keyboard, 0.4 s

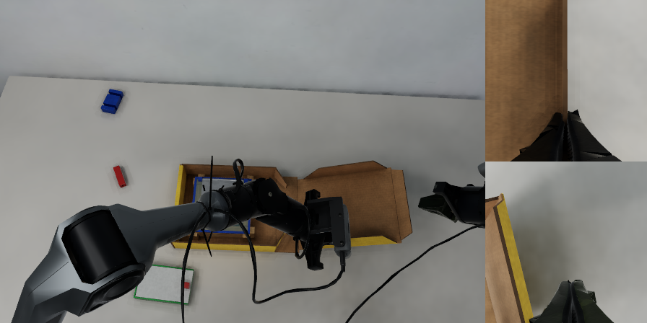R 351 728 283, -49 79 36, 77 59 -25, 0. L 178 749 219, 72 69 -9, -6 -6 -100, 3. Camera 821, 0 89 46, 100 0 0

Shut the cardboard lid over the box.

R> a3 s8 i6 q4 l1 L> f1 x3
